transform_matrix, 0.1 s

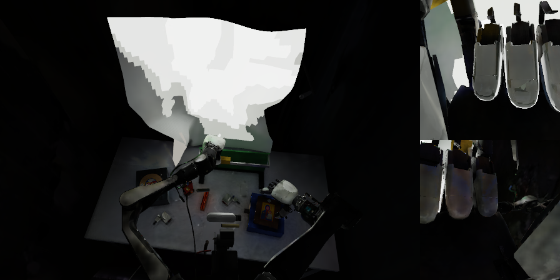R 310 -235 187, -18 70 -69, -83 -49 -28, 96, tips 38 133 71, 41 7 80, 26 76 7, 41 75 -8, 54 72 -21. L 514 -12 231, -9 -60 -79, 99 -15 0, 18, tips 46 -92 66, 45 -47 69, 25 -71 7, 30 -78 -18, 50 -69 -22. Camera -93 22 1288, 56 0 -83, -2 -100 -2
right matrix: 0.535 -0.825 -0.181 0.310 -0.518 -0.490 0.701 -0.235 -0.667 -0.282 -0.690 0.187; gripper: 0.096; thumb: 0.038 0.133 0.071; index: 0.041 0.007 0.080; middle: 0.026 0.076 0.007; ring: 0.041 0.075 -0.008; little: 0.054 0.072 -0.021
left matrix: 0.121 0.989 -0.088 0.514 0.782 -0.149 -0.605 -0.012 -0.611 0.004 -0.791 0.231; gripper: 0.018; thumb: 0.046 -0.092 0.066; index: 0.045 -0.047 0.069; middle: 0.025 -0.071 0.007; ring: 0.030 -0.078 -0.018; little: 0.050 -0.069 -0.022

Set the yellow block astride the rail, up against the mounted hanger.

left matrix: 0.089 0.993 -0.072 0.520 0.789 -0.114 -0.603 -0.014 -0.607 -0.003 -0.794 0.230; gripper: 0.000; thumb: 0.046 -0.093 0.066
